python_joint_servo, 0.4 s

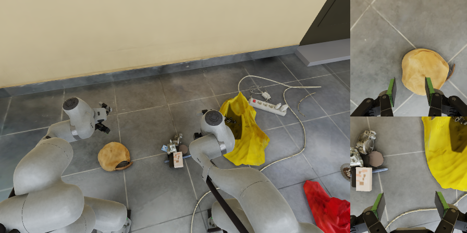R joints 5 -40 16 -156 -1 130 10, 379 -204 289, 28 -11 -96, 14 -98 15, 87. L joints -9 -22 23 -148 1 138 43, 451 385 244, 21 -10 -97, -50 -87 -2, 53. Camera -128 4 1224, 57 -3 -82, -1 -100 3
right.servo_j([0.086, -0.694, 0.271, -2.728, -0.020, 2.278, 0.176])
right.gripper.move(0.087)
left.servo_j([-0.163, -0.378, 0.393, -2.580, 0.012, 2.401, 0.747])
left.gripper.move(0.053)

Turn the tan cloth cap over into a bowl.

right.servo_j([0.088, -0.468, 0.385, -2.601, -0.015, 2.281, 0.280])
left.servo_j([-0.241, -0.130, 0.457, -2.436, -0.084, 2.404, 0.998])
left.gripper.move(0.047)
